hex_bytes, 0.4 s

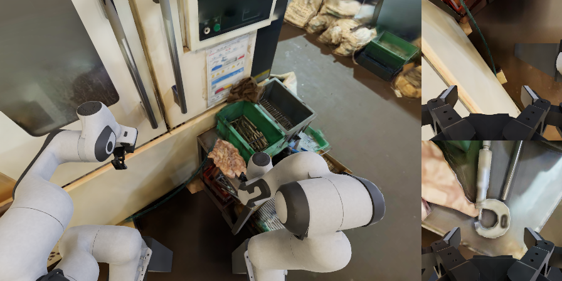R 223 1078 392, 6 100 3, 88 -4 -47, 85. L -344 823 422, 1 100 2, -2 2 -100, 85. Camera 1138, 1 85 53, 100 -1 0

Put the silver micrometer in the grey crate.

8007FA8AB7FA805803002800800800800800800005
